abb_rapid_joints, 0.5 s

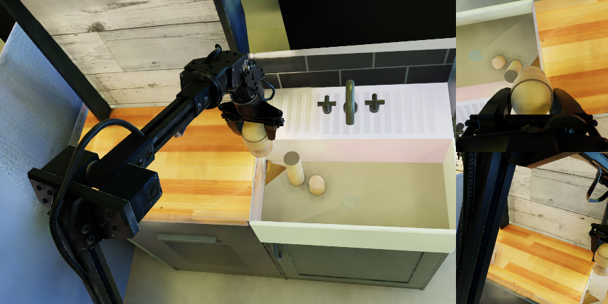R joints -14 23 3 2 62 -8, 358 -88 212, 2 1 -100, 13 99 1, 48. Camera 7 -250 803, 44 29 -85, 16 -96 -24
MoveAbsJ [-14.1,22.9,3.2,2.4,62.0,-8.0], vmax, fine, tool0;
g_MoveTo 48.2;

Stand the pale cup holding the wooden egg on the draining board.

MoveAbsJ [-17.0,47.1,-33.8,2.2,75.5,-2.2], vmax, fine, tool0;
g_MoveTo 4.9;
